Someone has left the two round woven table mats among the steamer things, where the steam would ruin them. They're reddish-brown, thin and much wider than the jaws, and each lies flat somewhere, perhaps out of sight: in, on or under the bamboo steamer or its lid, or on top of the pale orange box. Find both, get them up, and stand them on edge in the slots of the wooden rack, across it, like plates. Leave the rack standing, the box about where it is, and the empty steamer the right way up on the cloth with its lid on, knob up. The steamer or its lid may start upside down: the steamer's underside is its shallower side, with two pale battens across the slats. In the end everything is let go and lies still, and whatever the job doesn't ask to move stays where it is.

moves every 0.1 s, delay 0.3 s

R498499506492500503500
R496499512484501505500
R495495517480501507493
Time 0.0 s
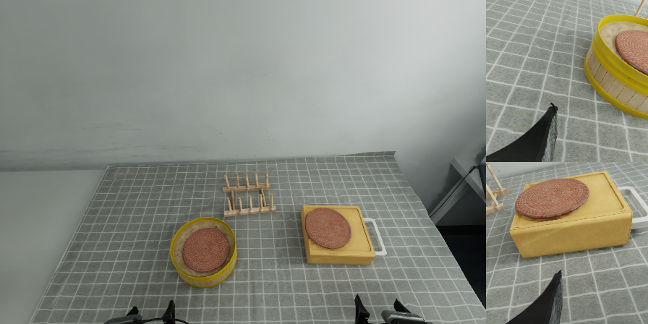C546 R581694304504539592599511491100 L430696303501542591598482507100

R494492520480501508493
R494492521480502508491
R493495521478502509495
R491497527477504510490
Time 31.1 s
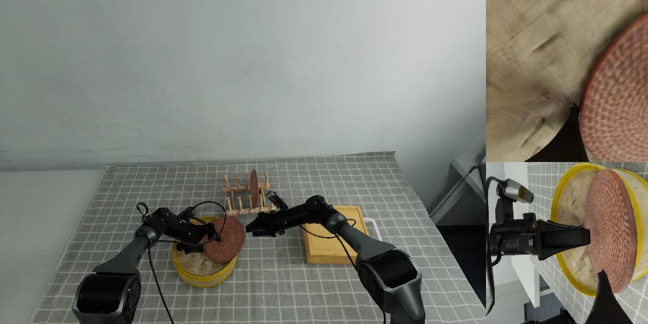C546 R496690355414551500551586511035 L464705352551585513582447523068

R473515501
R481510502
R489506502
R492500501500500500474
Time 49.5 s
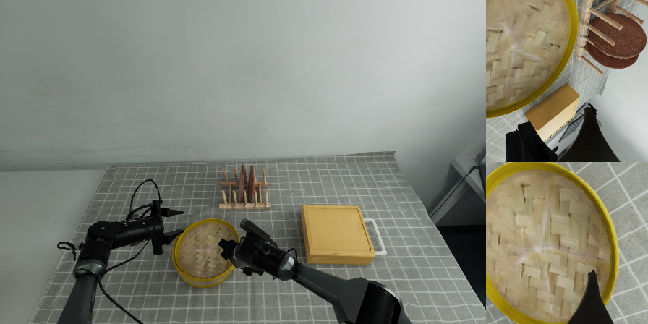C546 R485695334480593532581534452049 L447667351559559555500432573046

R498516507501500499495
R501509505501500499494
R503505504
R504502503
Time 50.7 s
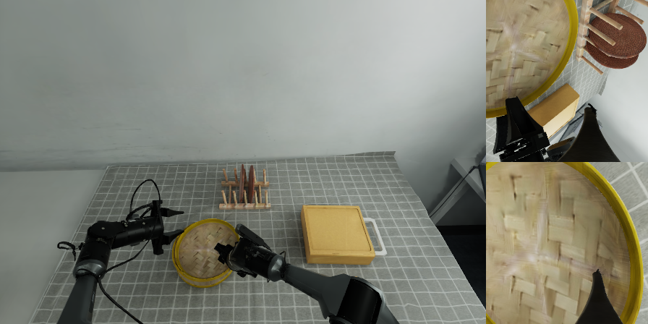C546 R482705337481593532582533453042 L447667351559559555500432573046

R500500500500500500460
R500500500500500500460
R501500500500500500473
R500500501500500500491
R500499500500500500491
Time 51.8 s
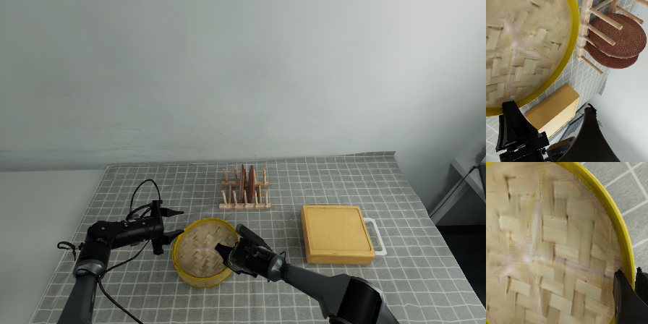C546 R482705336481593532582533453010 L447667351559559555500432573046

R497478500
R497486499501500503491
R497489499501500503491
R496489499501500503491
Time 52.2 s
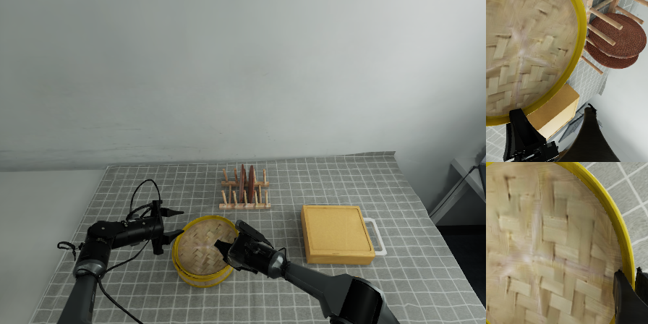C546 R483700337484593531583530453010 L447667351559559555500432573046

R496489499501500503491
R497491499
R497493499
R497496499
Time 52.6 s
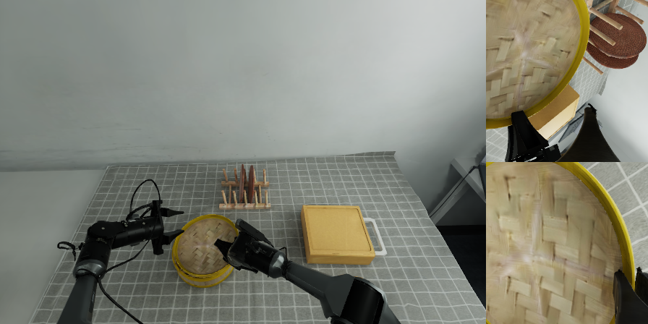C546 R483699337483593532583531454010 L447667351559559555500432573046

R498498500
hold
hold
hold
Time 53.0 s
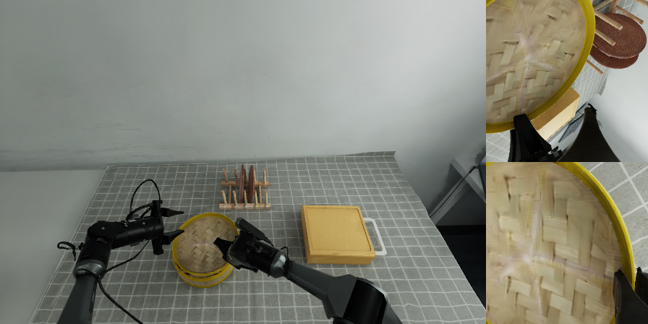C546 R483697337482593532582533454010 L447667351559559555500432573046

R507495499495505505491 L500499500500500500495
R515491499490511509491 L500499500500500500495
R521488499487515513491
R525489500486516513491
R524490499486517514491
R521489499486517514491
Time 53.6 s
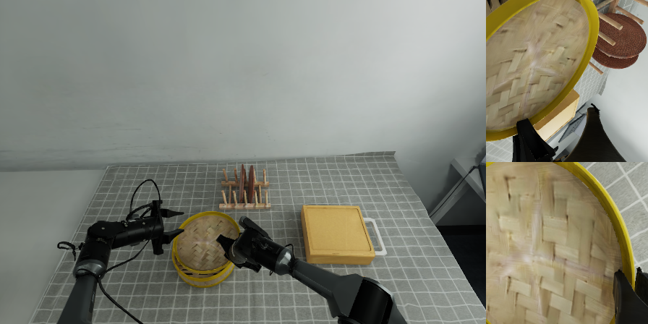C546 R485694336477593528577535447010 L447667351559559555500432573042

R519489499487517515491
R517489499487516515491
R516489499488516516491
R515488500488516516491
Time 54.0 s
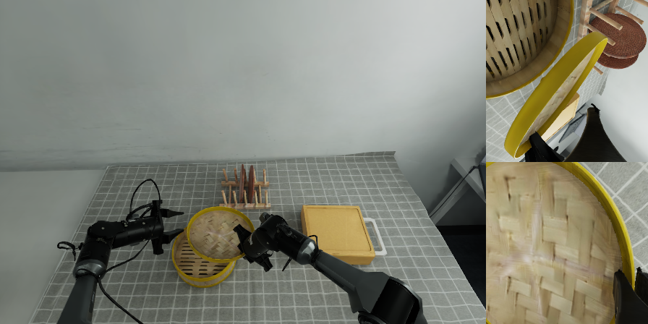C546 R493689336468593519559536428010 L447667351559559555500432573042

R514488500488517516491
R513487500488517516491
R512487500488517516491
R511487501488517517491
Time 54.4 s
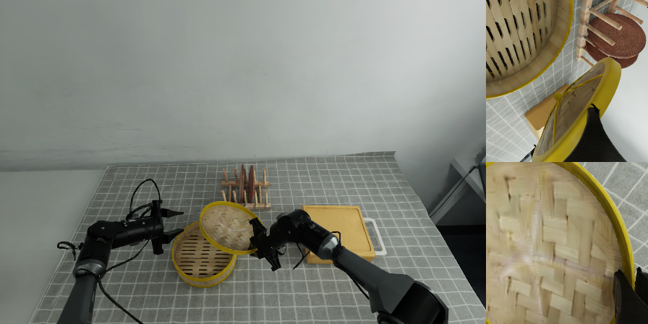C546 R497685336457589515541534416010 L447667351559559555500432573042

R510487501488516517491
R509487501488516517491
R508487501488516517491
R507486501488516518491
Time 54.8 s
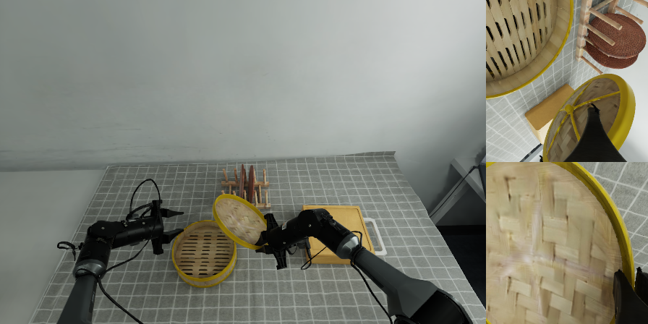C546 R502679336443581513516526405010 L447667351559559555500432573042

R506486501489516518491
R505486501489516518491
R504486501489515517491 L515500503499504495500
R503487502490513516491 L530500507498508491500
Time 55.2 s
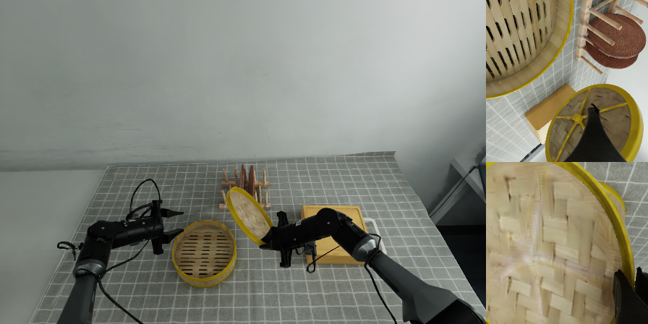C546 R505674336431570514495515401010 L447667351559559555500432573042

R502490502491511513491 L536501508498510489500
R501491501491510513491 L541502509497512487500
R501490501491510514491 L544501509497513487500
R501491501492509513491 L543501509498512488500
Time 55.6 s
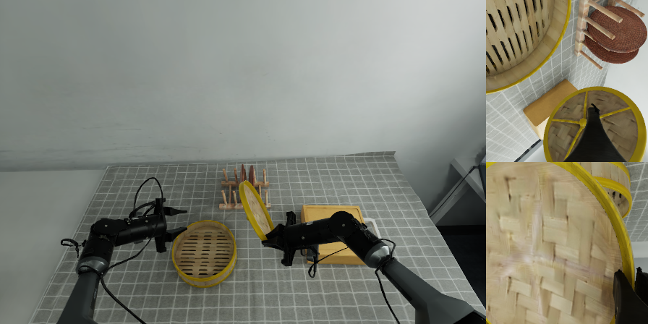C546 R506668336421559519478502403010 L451666352563557553500432573042

R500490501492509513491 L544501508498512487500
R499490501492509513491 L544501508498512487500
R499491501492508513491 L542500508497511487500
R500494502494506509491 L530500505498508491500
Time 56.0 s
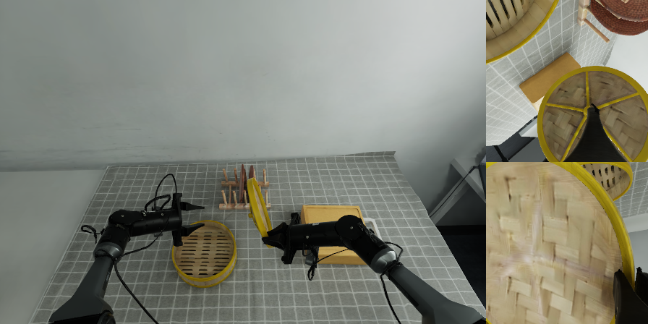C546 R506665336416549523468490406010 L464667355575550543501434575042

R500496502494505508491 L526500504499507492500
R500497501495504507491 L524500503499507492500
R499497500495504507491 L524500503499507492500
R499497500496504506491 L522500502499506493500
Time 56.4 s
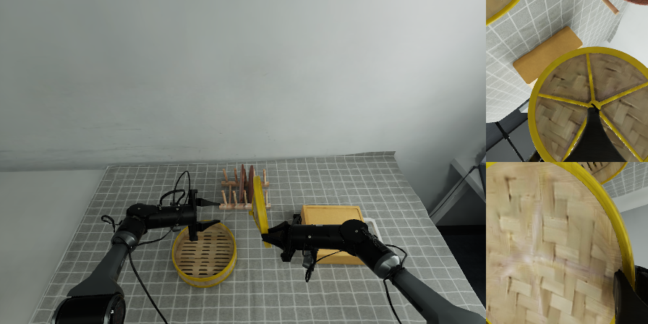C546 R505661336413541527463480409010 L475667358584543535501436577042

R500498501496503505491 L518500502499505494500
R499499500497502504491 L516500501499504495500
R499500499497501504491 L514501501499504495500
R499500499497502504491 L514501501499504495500
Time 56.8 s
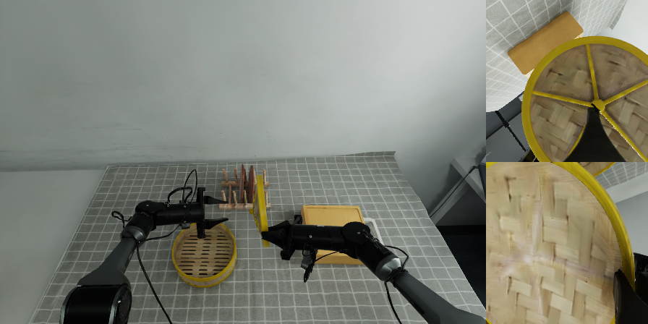C546 R505659336412536530460474412010 L481667360588538530501436577042

R499500499497502504491 L514501501499504495500
R499500499497501503491 L513500500499504496500
R499501499498500502491 L510500499500503497500
R499502499 L507500499500502497500
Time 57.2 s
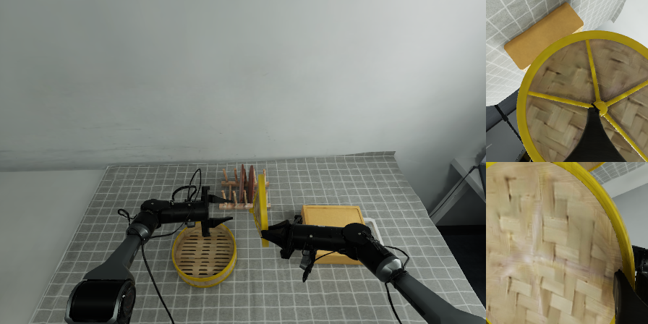C546 R505658337411533531459471414010 L484667360590535527501437578042

R499502499 L505501499500502497500
R499502498 L504501499499502498500
R499502498 L504502498
R499503498 L504501498
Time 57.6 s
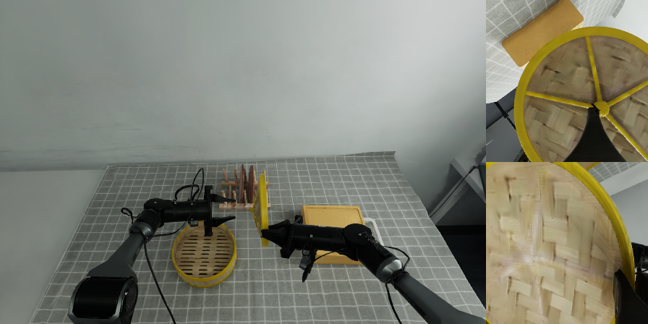C546 R505658337411533532459470414010 L486667361590534526501437577042

R499502498 L504501498
R499501499 L503501499
hold
hold
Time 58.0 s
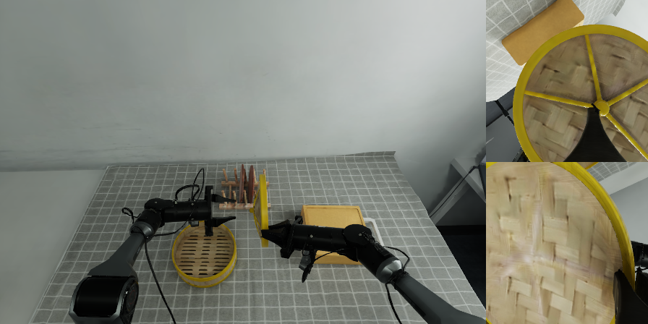C546 R505658337411532532458469415010 L486667361591533525501437578042

hold
hold
hold
L510501499501501499500
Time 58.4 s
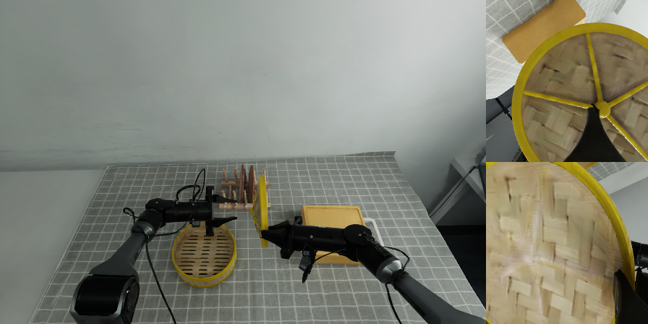C546 R505658336410532531459468414010 L487667360591532524501438578042

L518502498500502498500
L521503498
L518503500500500499500
L514503502
L512503503501499500500
L509503502
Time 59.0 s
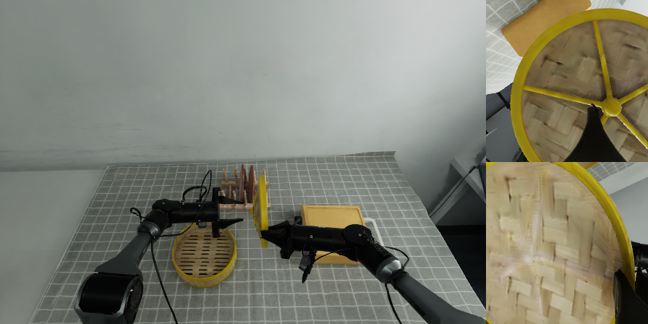C546 R505658336410532531459468414010 L492667359593530521503438578042

L507503503
L507502503500499500493
L507502503500499500493
L507501503
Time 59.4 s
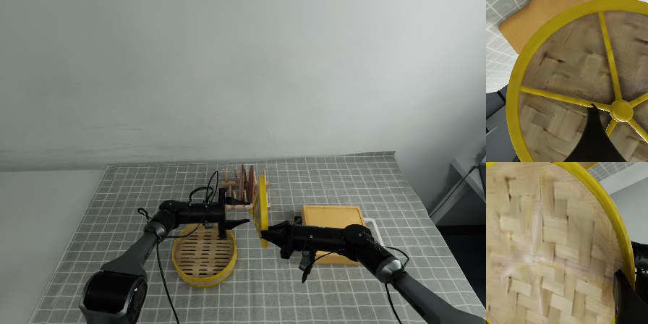C546 R505658336410532531459468414010 L497668358593529520503437578042

L505500504
L502501504
L501501503
L500501503
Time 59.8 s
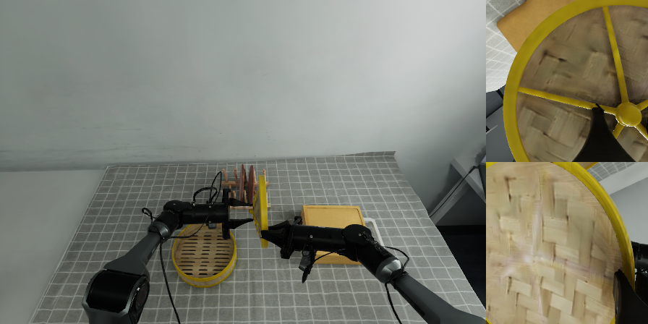C546 R505658336410532531459468414010 L499668358594529520503437578036

L500501502
L500501502
L500501502500499501494
L500500501500499501494
hold
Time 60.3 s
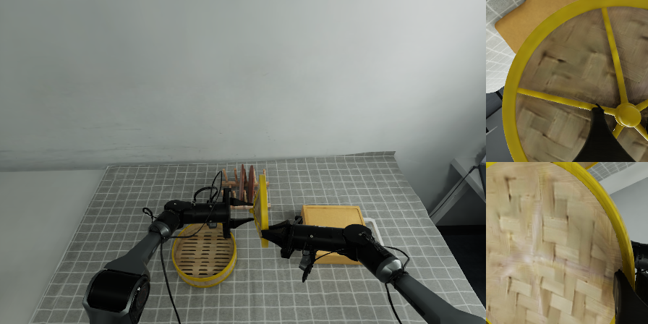C546 R505658337411532531459468415010 L500668359593529520503437578036

hold
hold
hold
L500500499500500500469
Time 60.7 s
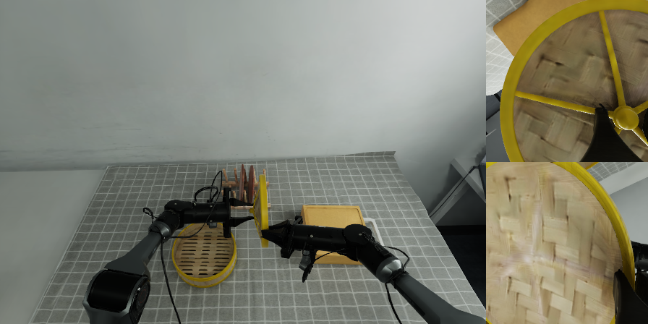C546 R505658337411532531459468415010 L500668359593530522502437577030

L500500499500500500469
L500500499500500500483
L500500499500501500486
L500500499500501500486
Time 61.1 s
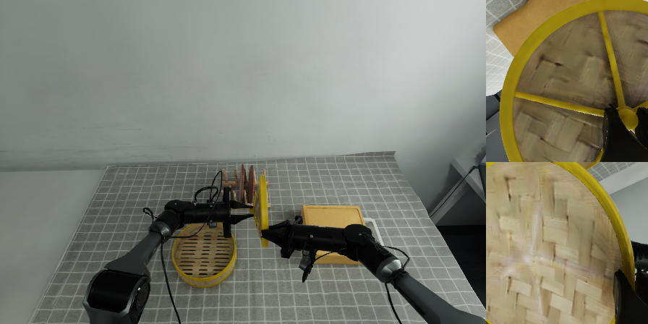C546 R505658337411532531459468415010 L500668360593530522502437577016

L500500499500501500486
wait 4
R500500500500500500535
R500500500500500500535
R500501499499501500526
R500503499498501500507
R501503499 L500498502
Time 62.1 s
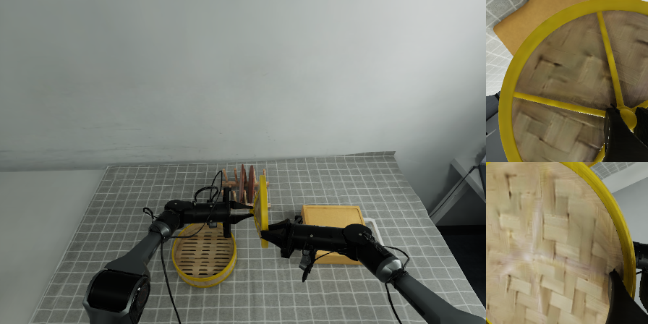C546 R505658337410532531459469414027 L500669359593530521503437577014

R501503500 L500498502
R501503500 L499498501
R516501498 L500499501
R531498497
R535496496
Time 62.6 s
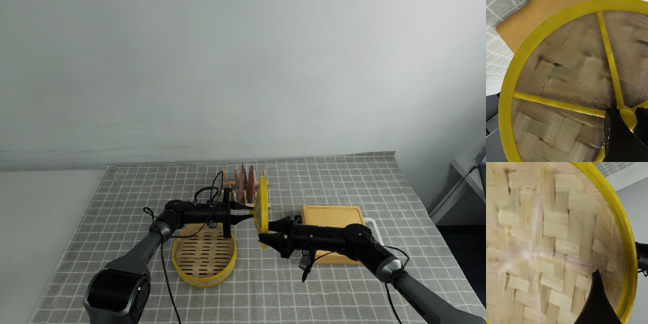C546 R505658337410532531459469414043 L500669359593530521503437577014

R538496493 L495500500503500505490
R540497491 L490501499506501509490
R537498491 L487501499508502512490
R523499493 L483501498511503515490
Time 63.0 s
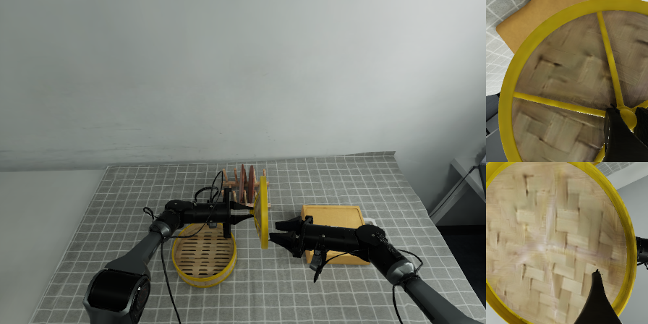C546 R513657336411531533458468415043 L500669359593530521504437577014

R510501495 L480500499513503518490
R503501496 L477502499514503520490
R502501497 L476503499515503521490
R502501497 L475504500514503521490
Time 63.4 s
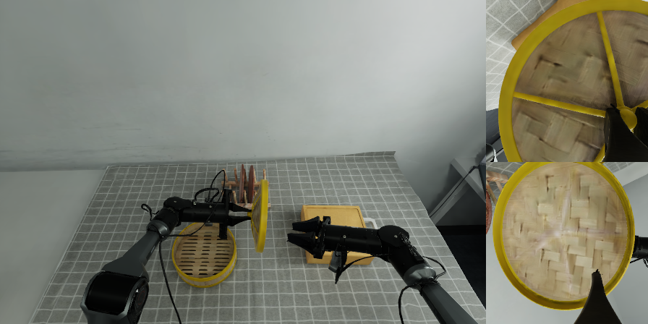C546 R523656335411531532458467416043 L497670358590540518515432572014

R502502497 L475504501514503522490
R501501498 L475505501514503522490
L475505501514503522490
L475506501514503522490
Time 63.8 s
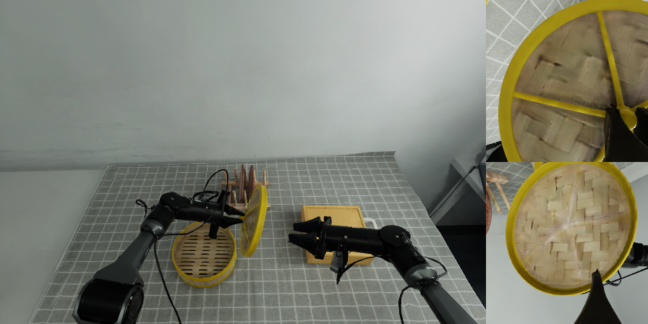C546 R524656334410531532459467415043 L491672356581556519535429561014

L476506501514504522490
L477506501513504522490
L477507501513505522490
L477507501513505523490
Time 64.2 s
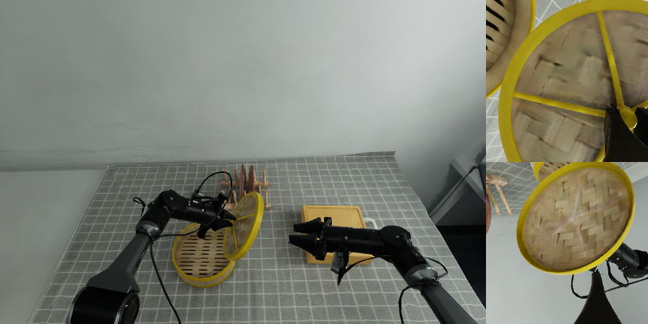C546 R524656334410532531459467415043 L483675355567570522555432549014

L477508501513506523490
L477509500512506523490
L476511500511507523490
L476513500510507523490
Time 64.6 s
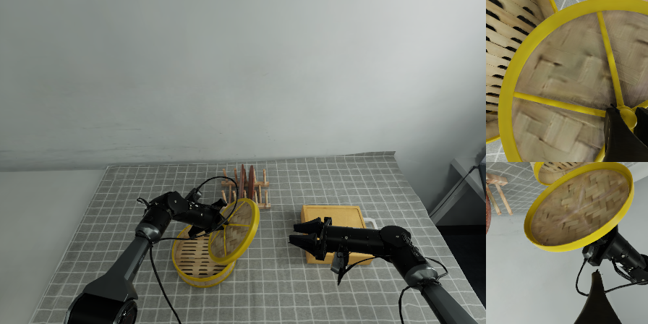C546 R524656334410532531459467415043 L477678354551582526573443537014

L476513501510508522490
L476513501509509522490
L477512501509509522490
L478511502509510521490
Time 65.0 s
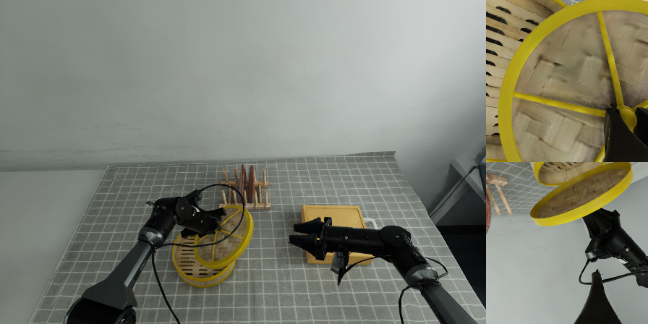C546 R524656334410532531459467415043 L470683352533590529588460525014

L481509502508509519490
L484507503507508516490
L489503504506506510490
L491501504506505508490
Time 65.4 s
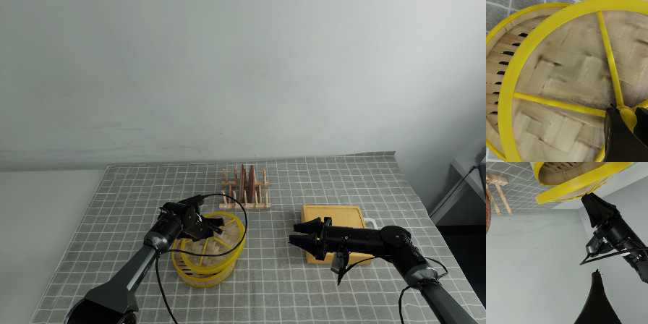C546 R524656334410532531459467415043 L463688351516594530597479514014

L492501504506505508490
L492502504506506509490
L492502504505506509490
L492502504505506509490
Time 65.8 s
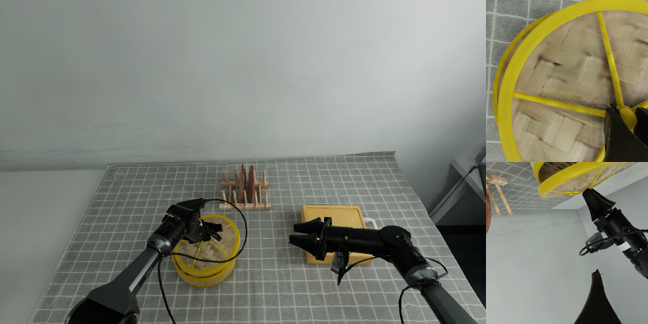C546 R524656334410532531459467415043 L460691350507595532599490508014

L493502504505505508490
L495501504504504505490
L497499504504503503490
L498498504504502502490
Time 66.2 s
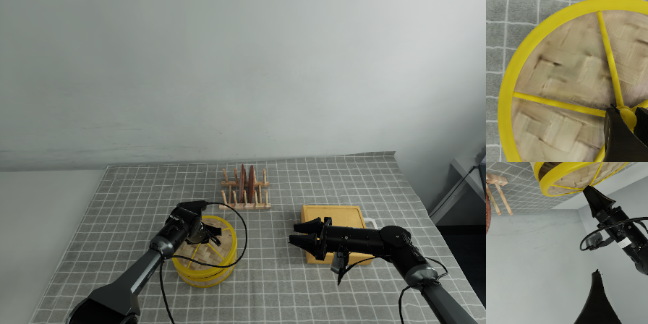C546 R524656334410532531459467415043 L458692350500594533600499503014

L498498504504502501490
L499497504504502501490
L499497505504502501490
L499496504503501501490
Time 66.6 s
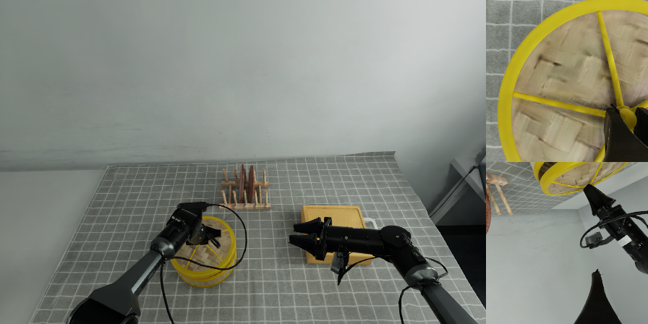C546 R524656334410532531459467415043 L457693350498594533600501502014

L499497502
hold
hold
hold
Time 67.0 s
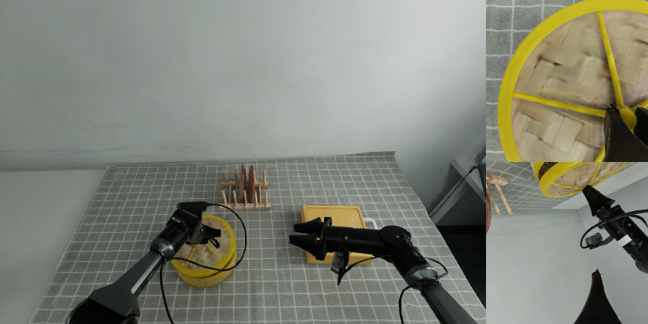C546 R524656334410532531459467415043 L457692351498593536600502501014

hold
L500506501502500501490
L500512501503500501490
L500511501503500501490
L500510501
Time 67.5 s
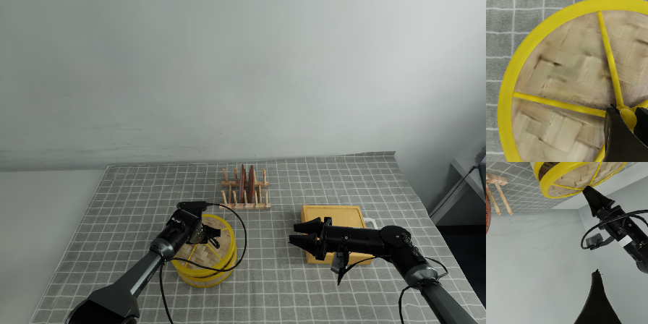C546 R524656334410532531459467415043 L457692351498593537600502500014

L501508501502499500490
L501509501
L501507501
L500507501
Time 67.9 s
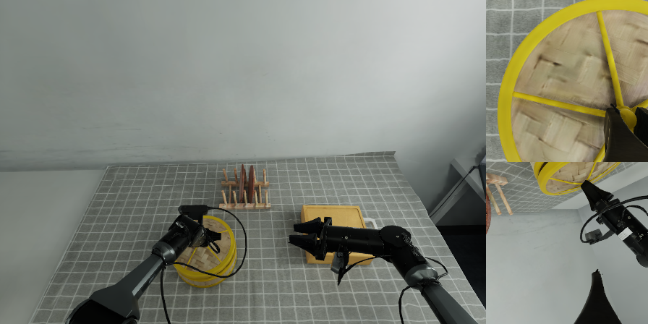C546 R524656334410532531459467415043 L457696351497592539600504499014

L500509500
L500511500
L500510500
L500509500
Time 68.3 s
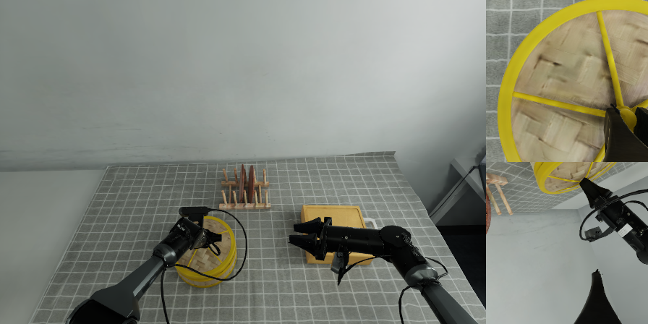C546 R524656334410532531459467415043 L457697351497591541600503500014

L500509499
L499509499
L499509499
L499509499
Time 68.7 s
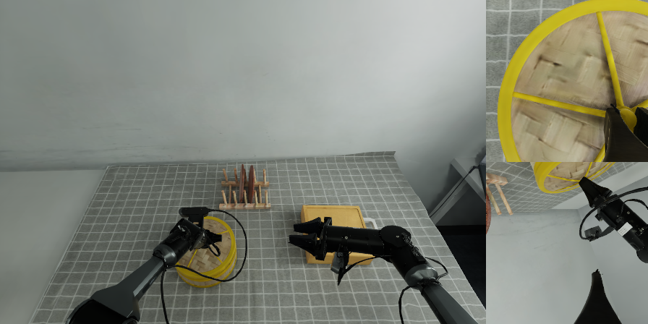C546 R524656334410532531459467415043 L457697351498591542600503500014

L499508499
L499508499
L499507499
L499507499
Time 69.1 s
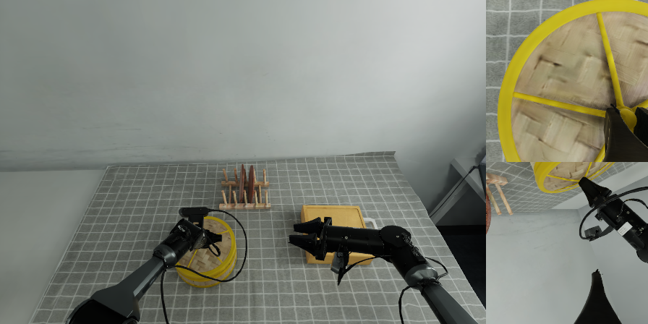C546 R524656334410532531459467415043 L457698351498591542600503500014

L499506498
L499505498
L499505498
L499505498499500501520
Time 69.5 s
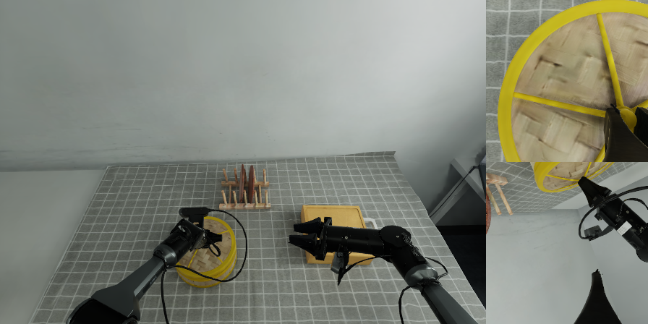C546 R524656334410532531459467415043 L457698352498591542600502500014

L499505498499500501520
L499505498498500501515
L499505496
L499504496
L499504496
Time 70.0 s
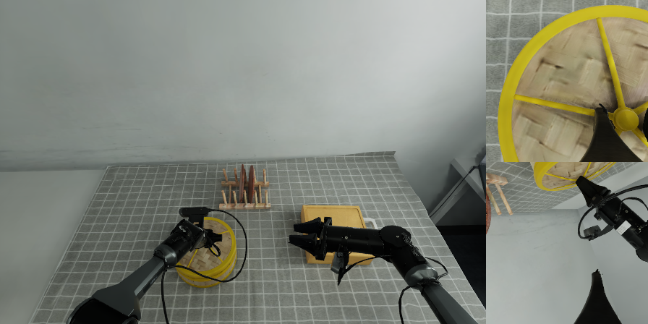C546 R524656334410532531459467415043 L457698352498590543600503500031

L499504496
L499493494
L500481492
L500472491
L501463491
L502464497503500499500
L503470502505501498500
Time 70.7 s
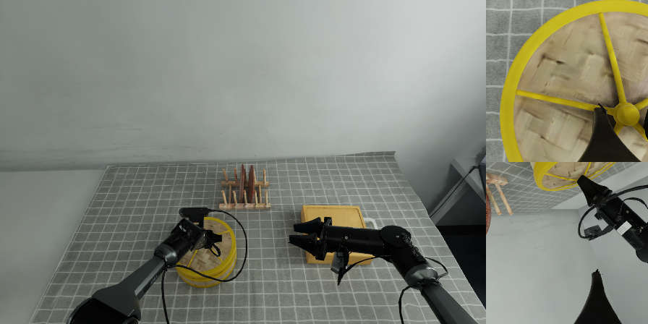C546 R524656334410532531459467415043 L457698350496592540600504500032

L503478504505501498500
L503481504505501497500
L503481505506500497500
L503481505506500497500
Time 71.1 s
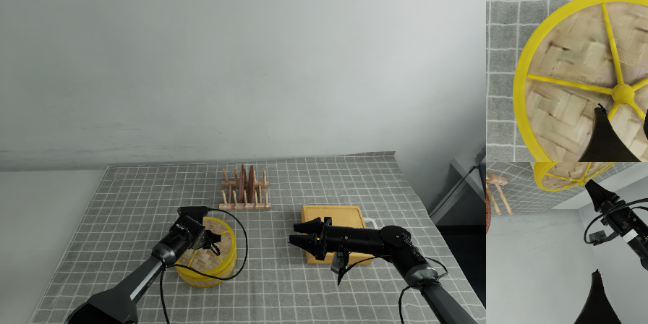C546 R524656334410532531459467415043 L456694348494593537600506501032

L502484505505500498500
L502490503503500499500
L501496502
hold
